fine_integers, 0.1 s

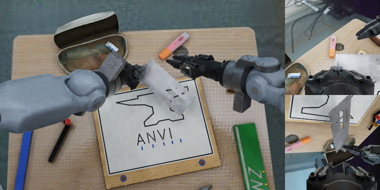R 549 -53 181, 45 71 -54, -53 70 48, 26. L 548 33 124, 45 -47 -76, -72 -70 1, 2. Camera 110 50 1324, 28 -1 -96, -4 -100 0
54921,-5287,18138,-4510,22478,9011,2564,54811,3303,12435,25005,-10472,9137,246

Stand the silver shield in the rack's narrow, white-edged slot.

51850,-5032,19485,-3080,22688,10477,2668,55422,3784,13914,23467,-11253,10139,0
